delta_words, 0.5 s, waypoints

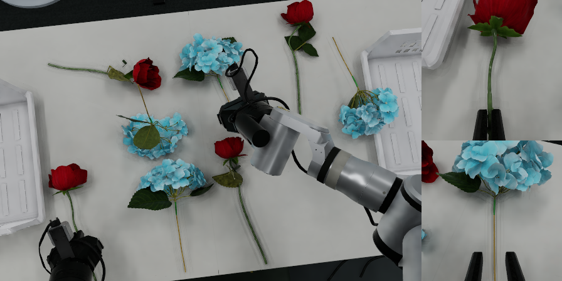R 63 877 231, -27 82 51, 90 2 44, 27. L -332 924 -99, -21 78 59, 94 -1 35, 6. Camera 962, 0 99 16, 100 0 0

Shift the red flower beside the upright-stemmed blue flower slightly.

R left 1 up 1 away 1 tipaway 0 open 1 L left 1 up 34 near 2 tipaway 0 close 6
